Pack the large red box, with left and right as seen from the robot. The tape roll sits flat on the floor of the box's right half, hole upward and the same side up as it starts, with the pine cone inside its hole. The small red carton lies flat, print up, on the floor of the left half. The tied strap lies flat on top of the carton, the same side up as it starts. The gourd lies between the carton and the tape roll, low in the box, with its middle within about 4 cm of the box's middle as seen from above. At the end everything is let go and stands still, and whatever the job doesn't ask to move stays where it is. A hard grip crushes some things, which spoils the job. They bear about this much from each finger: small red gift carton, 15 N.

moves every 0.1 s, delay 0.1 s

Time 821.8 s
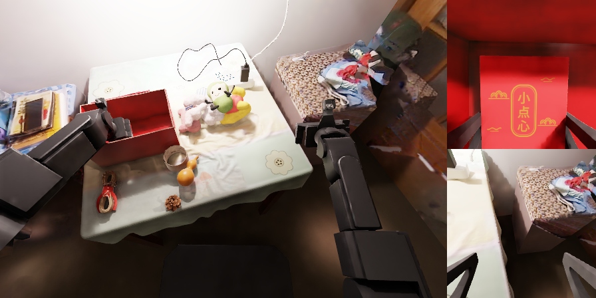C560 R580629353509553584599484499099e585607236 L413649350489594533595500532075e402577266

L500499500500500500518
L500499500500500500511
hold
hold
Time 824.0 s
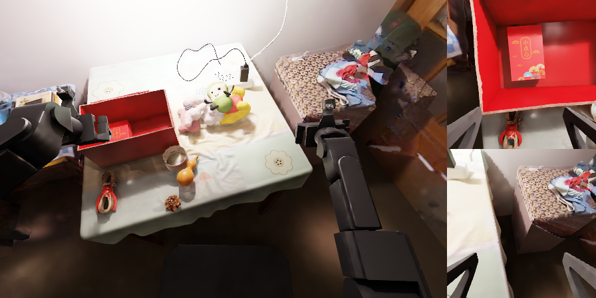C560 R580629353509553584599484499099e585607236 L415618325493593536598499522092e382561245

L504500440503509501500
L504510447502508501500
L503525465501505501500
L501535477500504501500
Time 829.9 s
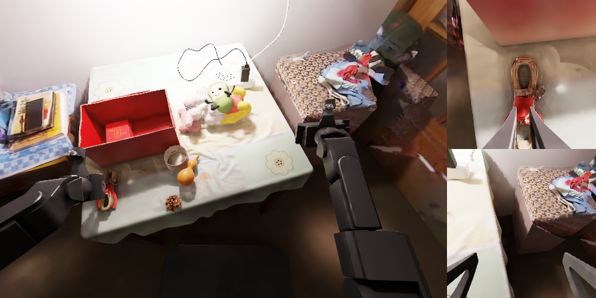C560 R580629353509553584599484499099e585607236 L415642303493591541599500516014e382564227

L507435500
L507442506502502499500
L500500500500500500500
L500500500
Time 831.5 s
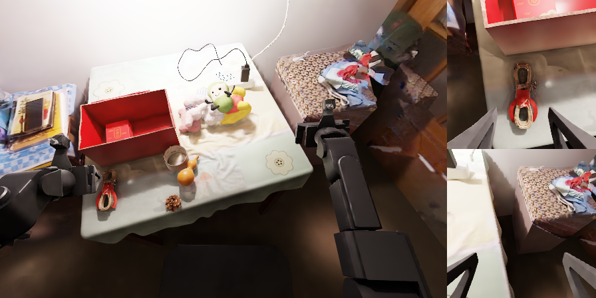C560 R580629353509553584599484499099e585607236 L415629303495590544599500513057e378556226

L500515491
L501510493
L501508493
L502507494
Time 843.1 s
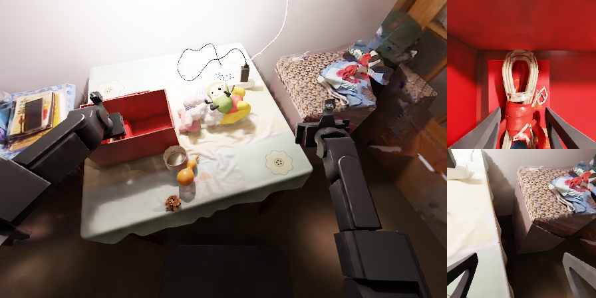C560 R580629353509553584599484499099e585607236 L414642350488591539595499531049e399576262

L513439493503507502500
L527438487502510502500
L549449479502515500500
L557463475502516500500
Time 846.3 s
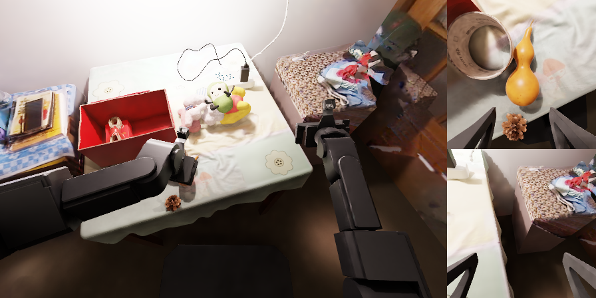C560 R580629353509553584599484499099e585607236 L475638311505598517597499476066e408579271

L501518507500501501500
L500517503
L499515500
L499513498
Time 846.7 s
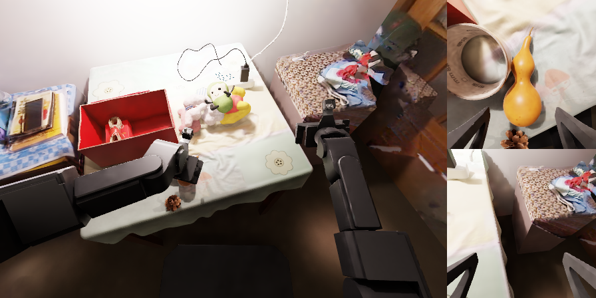C560 R580629353509553584599484499099e585607236 L476643315505598518597500474074e410580272

L500512496
L499511493
L500512492
L500512493
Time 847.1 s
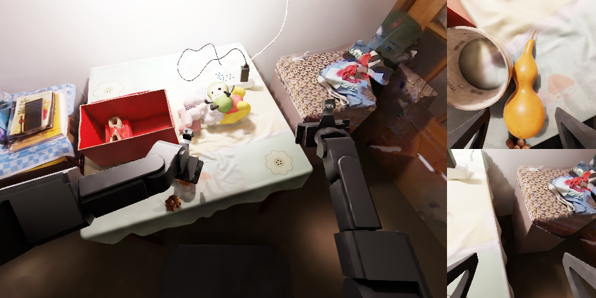C560 R580629353509553584599484499099e585607236 L476646316505598519597500474074e411581272

L500512493
L500510493
L499508493
L500505493
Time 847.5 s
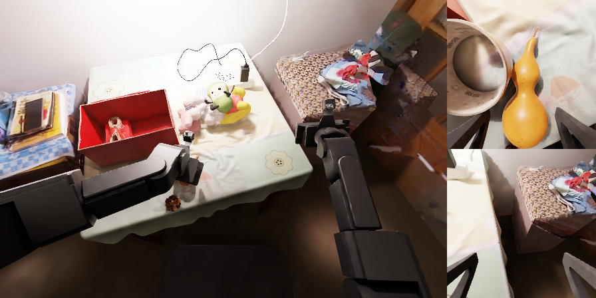C560 R580629353509553584599484499099e585607236 L476648316504598518597500474074e412582271

L500504493
L500504493
L500504493
L501503495
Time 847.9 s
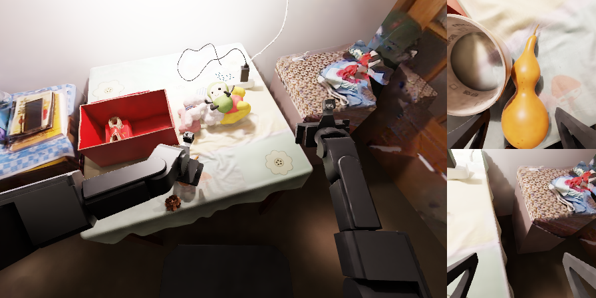C560 R580629353509553584599484499099e585607236 L476649315504598518597500475074e412582271

L500501498
hold
hold
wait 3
L500499500500501500471
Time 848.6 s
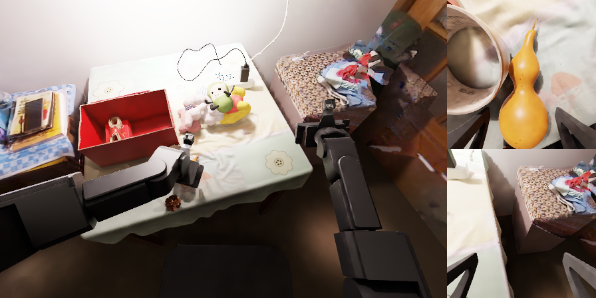C560 R580629353509553584599484499099e585607236 L476650314504598517597500474074e412582271

L500499500500501500471
L499499500500500500484
L499499500500500500495
L499499500500500500495
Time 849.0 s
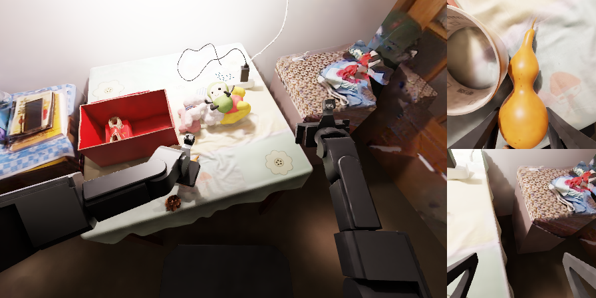C560 R580629353509553584599484499099e585607236 L477650314505598517597500474050e412582270

L499499500500500500495
L498493500501500500505
L498488500
L501478500502501499500
L500471502504501498500
L497465503505501499500
L497460506506500499500
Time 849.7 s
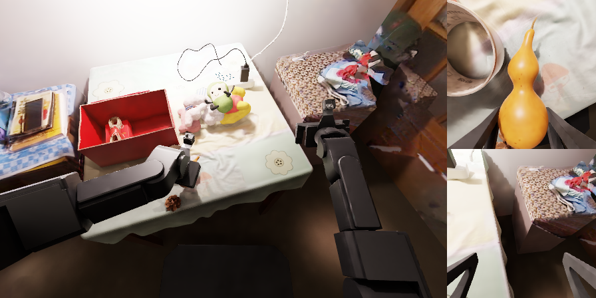C560 R580629353509553584599484499099e585607236 L478646311507599516597498474050e411582270

L496448512508499498500
L492440513507498497500
L480438525507494498500
L470440534507490498500
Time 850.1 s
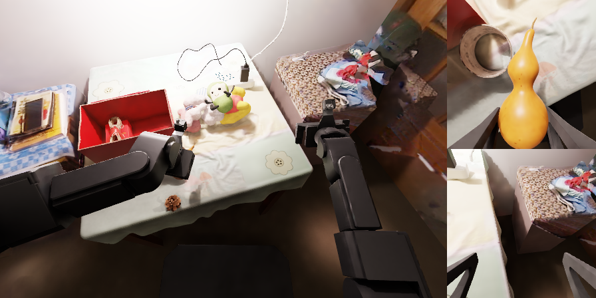C560 R580629353509553584599484499099e585607236 L475628313508598520598497478050e405575273

L460456542504486500500e478460513
L453469545501483501500e481461512
L445482552501482504500
L444493550498480503500
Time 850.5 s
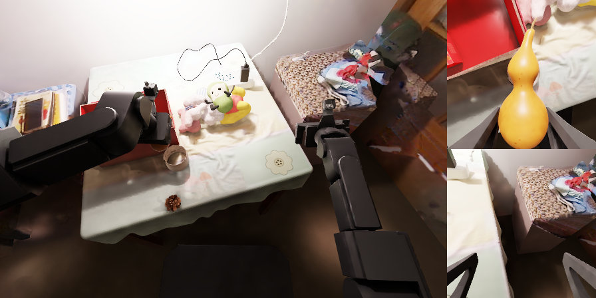C560 R580629353509553584599484499099e585607236 L463614325506597523600495494050e399564277

L444496548497480503500
L446494547498481503500e497475514
L457501538499485502500e500480514
L462506531500488504500
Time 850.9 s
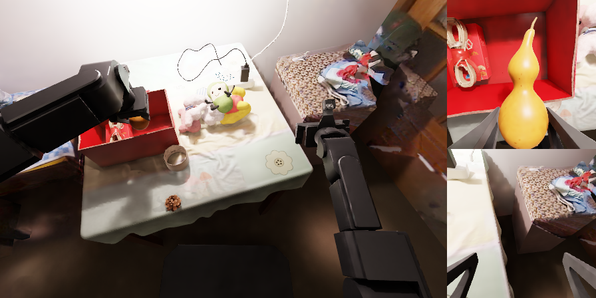C560 R580629353509553584599484499099e585607236 L446614342501599517598496519050e397558280

L477520515498492502500
L488527508499496501500
L502530502
L504532498
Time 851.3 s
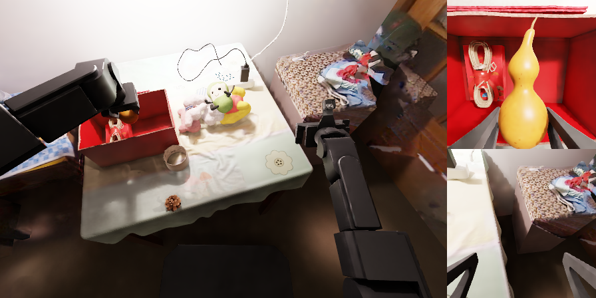C560 R580629353509553584599484499099e585607236 L434619351494598518595500531050e398557282

L502527499
L502524500
L502516500
L503509500
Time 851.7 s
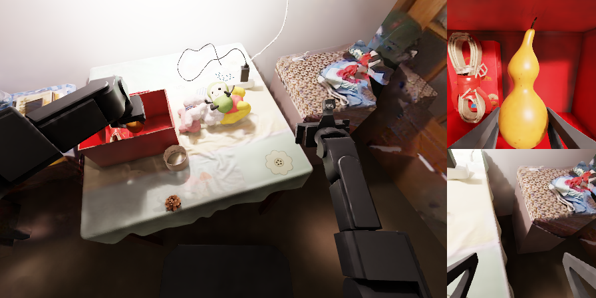C560 R580629353509553584599484499099e585607236 L434632351494598517595500531050e402563281

L502502502
L503500501
L504500501
L504500501
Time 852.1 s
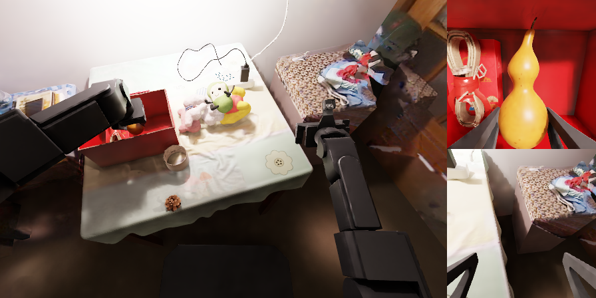C560 R580629353509553584599484499099e585607236 L434633351494598517595500531050e402564281

L504500500
L504500500
L504499500
L503499501
L501498501
hold
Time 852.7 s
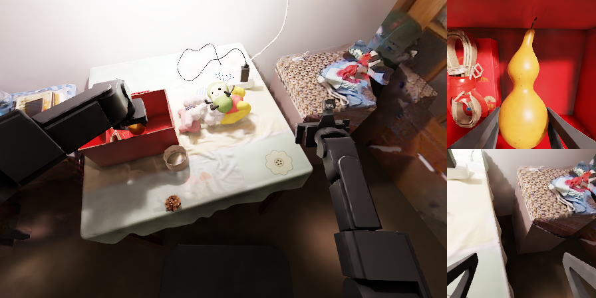C560 R580629353509553584599484499099e585607236 L434633351495598517595500531050e403564281

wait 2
L500502500
L500505500
L500508499
L500509498
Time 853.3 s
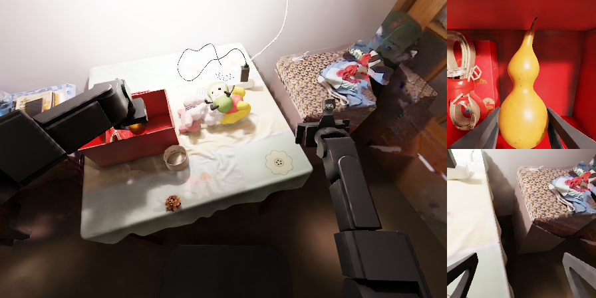C560 R580629353509553584599484499099e585607236 L435634351495598518595499530050e403564281

L499509498
L499507499
L499507499
L499508499
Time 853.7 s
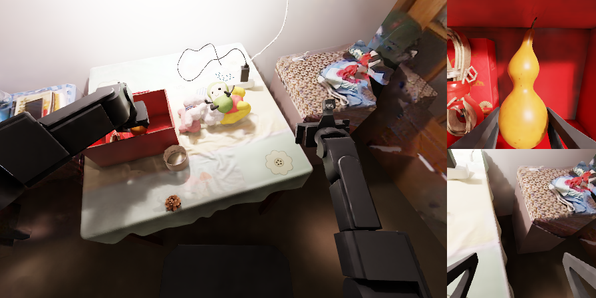C560 R580629353509553584599484499099e585607236 L435637351495598517595500530050e404566281

L499509498
L499509498
L499509498
L499509499
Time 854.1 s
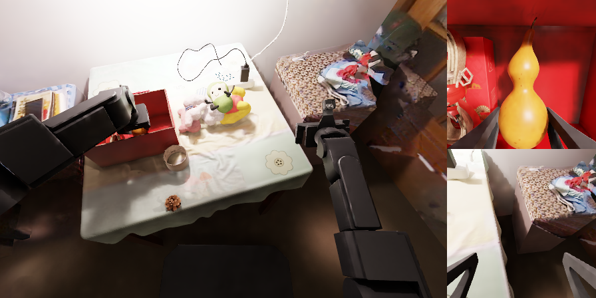C560 R580629353509553584599484499099e585607236 L435640351495598517595499530050e405567281

L499509498
L499508498
L499508499
L499508499
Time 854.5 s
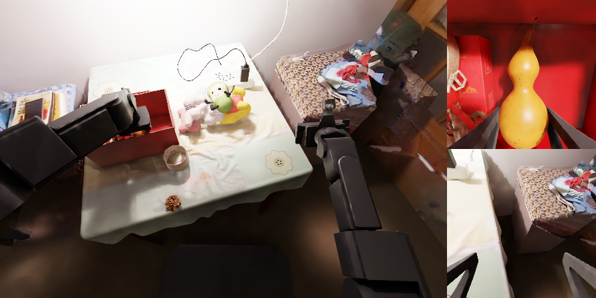C560 R580629353509553584599484499099e585607236 L435643352495598517595499530050e406568281

L499509498
L499509498
L499509498
L499509498
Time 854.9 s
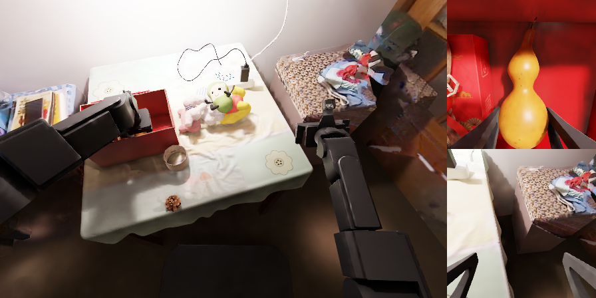C560 R580629353509553584599484499099e585607236 L435645352495598517595499530050e407569281

L499510498
L499509498
L499505498
L499502498
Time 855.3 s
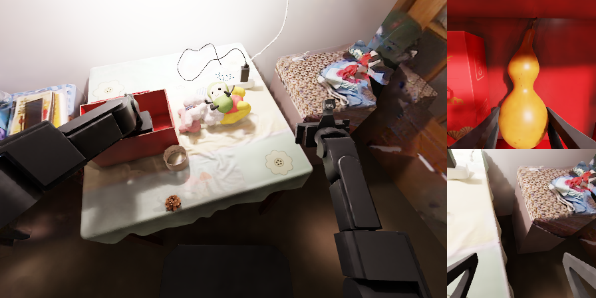C560 R580629353509553584599484499099e585607236 L435648352495598517595499530050e408570281

hold
hold
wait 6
L500499500500500500514
L500499500500500500512
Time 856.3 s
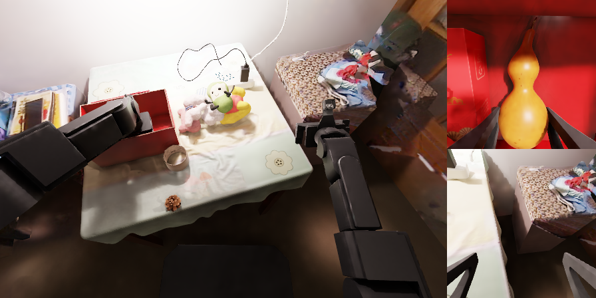C560 R580629353509553584599484499099e585607236 L435649351495598517595500531052e409571281

L500499500500500500508
hold
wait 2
L498493500
L497487500
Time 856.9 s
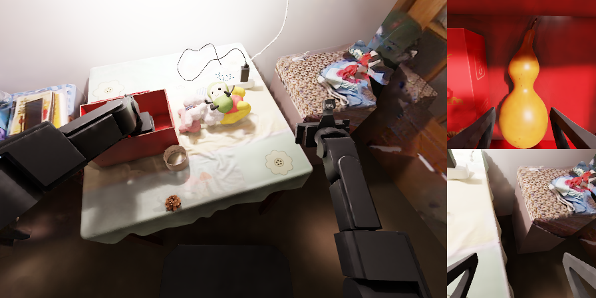C560 R580629353509553584599484499099e585607236 L435649351495598517595500531061e409571281

L496470501
L497455504
L495439502504503502500
L501428501506505502500
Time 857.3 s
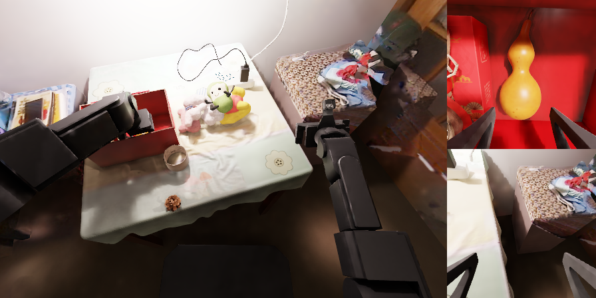C560 R580629353509553584599484499099e585607236 L436643348497599513595499532061e406569280

L513435485508511501500
L520446472510515500500
L526466454510520500500
L529482442510522501500
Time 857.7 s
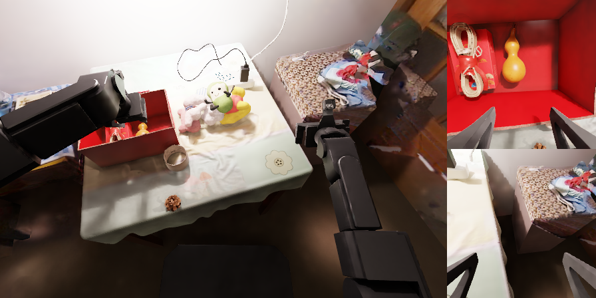C560 R580629353509553584599484499099e585607236 L441618342499597524598496519061e395559276

L532496432508522501500
L534495434509522499500
L532495435509522499500
L531496435509522500500
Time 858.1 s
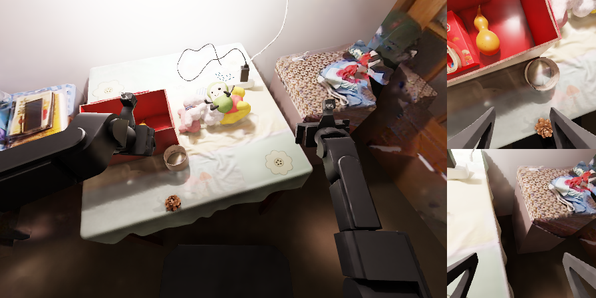C560 R580629353509553584599484499099e585607236 L453616319507593537600496491061e389561264

L530507437507521500500
L529516439506519499500
L517531452503513500500e502516477
L510539465500509501500
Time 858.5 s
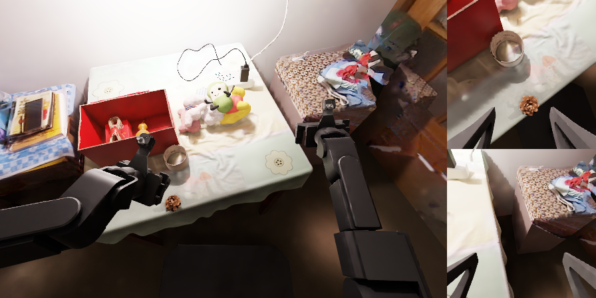C560 R580629353509553584599484499099e585607236 L464619300518587547594499467061e388564257

L500538485501504502500
L499533495
L498521498
L498513497
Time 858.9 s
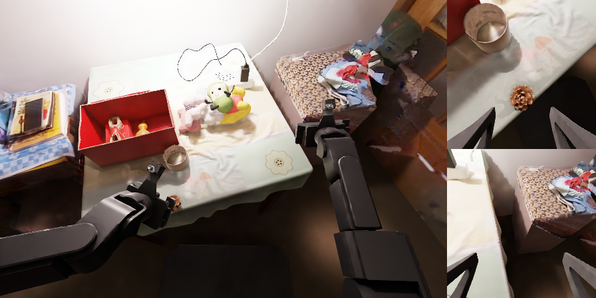C560 R580629353509553584599484499099e585607236 L467633292522585547591500459061e389569252

L499505498
L500502497
L501500498
L501500498
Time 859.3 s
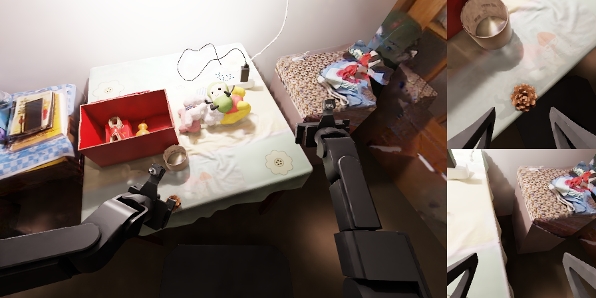C560 R580629353509553584599484499099e585607236 L466636292521586547591500459061e390570251

L501500498
L501500498
L501500498
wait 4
L502504503500500500516
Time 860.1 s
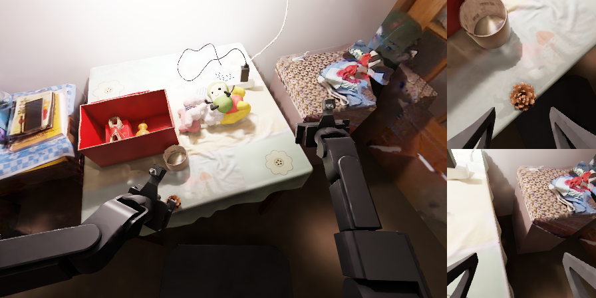C560 R580629353509553584599484499099e585607236 L467636292521586546591500459061e390571251

L504508506500500500516
L503517508500500501509
L501520509
L499520508
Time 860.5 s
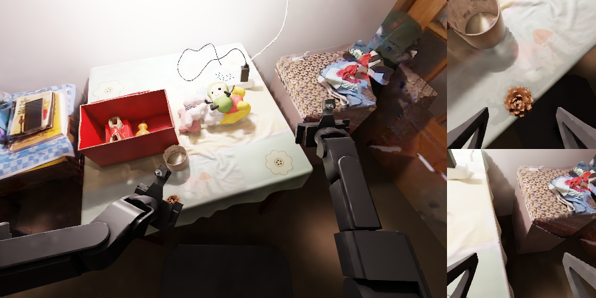C560 R580629353509553584599484499099e585607236 L469641293522586546591499458077e392573252

L498511506
L498508504
L498508503
L498510502
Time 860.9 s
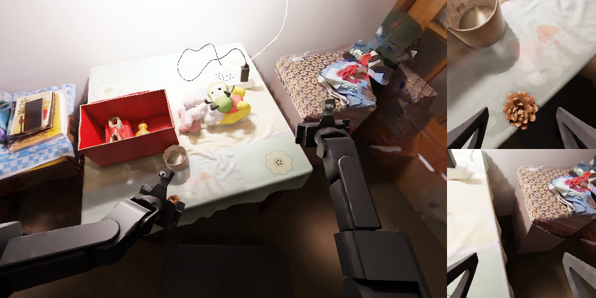C560 R580629353509553584599484499099e585607236 L469646294521586546591500458077e394575252

L498509500
L497508500
L498508500
L498508501
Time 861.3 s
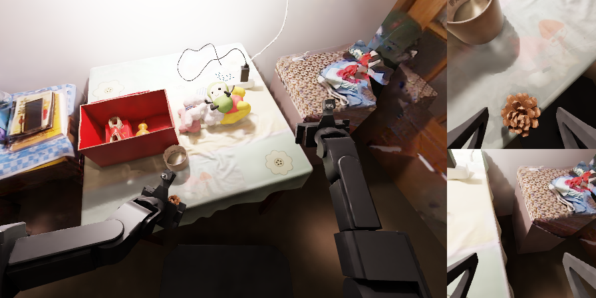C560 R580629353509553584599484499099e585607236 L469649294521586546591500458077e395576252

L499507500
L498504501
L498501501
L498499501
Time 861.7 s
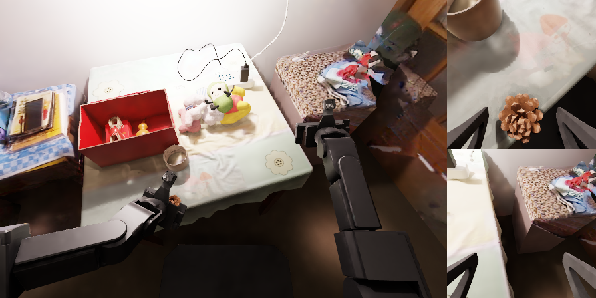C560 R580629353509553584599484499099e585607236 L469651294521586546591500458077e396577252

hold
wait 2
L499499500500499500460
L499499500500499500460
L500499500500500500475
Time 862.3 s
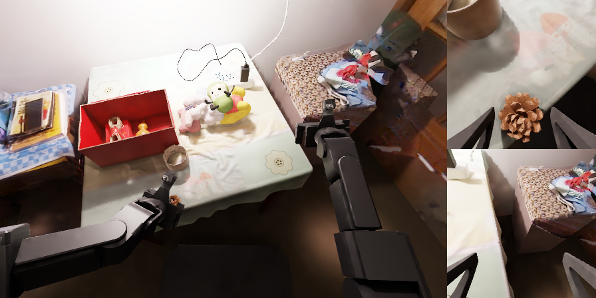C560 R580629353509553584599484499099e585607236 L469652294521587546591500458053e396577252

L500498501500500500494
L500498501500500500494
L500498502501500500494
L498493502501500499504
L496488500
